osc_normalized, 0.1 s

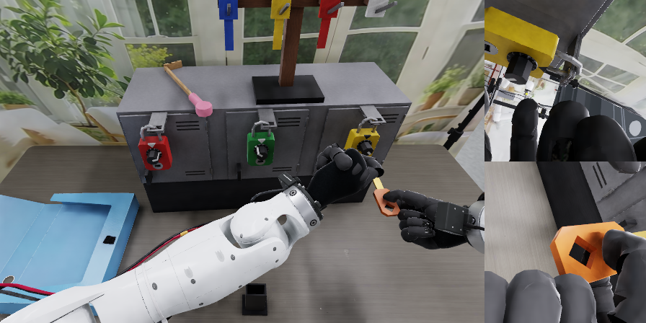R 432 -292 268, 70 71 2, -9 6 99, 5, tips -25 -146 194, -15 -148 187, -16 -120 109, -5 -119 103, 9 -115 89. L 485 -230 301, 80 -33 -50, 17 -67 72, 30, tips -35 155 177, -20 181 176, -9 140 101, 4 137 77, 16 137 66. Camera 78 -9 697, 73 0 -69, 0 -100 0

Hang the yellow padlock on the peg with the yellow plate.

[0.006, 0.011, -0.004, 0.016, 0.051, -0.001, 1.00, 0.000, 0.000, 0.000, 0.000, 0.000, 0.000, 0.000, 0.000, 0.000, 0.000, 0.000, 0.000, 0.000, 0.000, 0.000, 0.007, -0.015, -0.009, 0.015, -0.049, -0.005, 0.28, 0.000, 0.000, 0.000, 0.000, 0.000, 0.000, 0.000, 0.000, 0.000, 0.000, 0.000, 0.000, 0.000, 0.000, 0.000]
